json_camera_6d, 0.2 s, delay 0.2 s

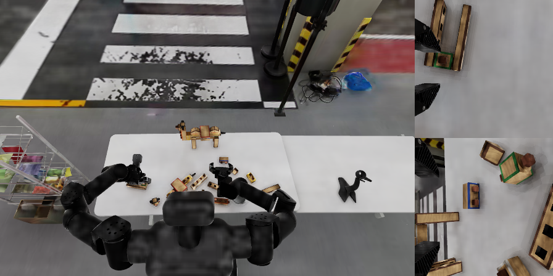R 85 168 1434, 0 -29 96, -100 -4 -1, 88. L -402 278 1405, 1 34 94, 100 0 -1, 47. Camera 1429, 2 -53 -85
{"right": {"position": [0.085, 0.168, 1.434], "rotation": [-0.042, 0.957, 0.286, -0.999, -0.042, -0.008], "gripper": 0.088}, "left": {"position": [-0.402, 0.278, 1.405], "rotation": [-0.001, -0.939, 0.345, 1.000, -0.004, -0.008], "gripper": 0.047}}

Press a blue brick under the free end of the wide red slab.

{"right": {"position": [0.119, 0.148, 1.523], "rotation": [-0.030, 0.975, 0.221, -1.000, -0.031, 0.002], "gripper": 0.088}, "left": {"position": [-0.281, 0.253, 1.379], "rotation": [-0.423, -0.816, 0.395, 0.906, -0.370, 0.205], "gripper": 0.047}}
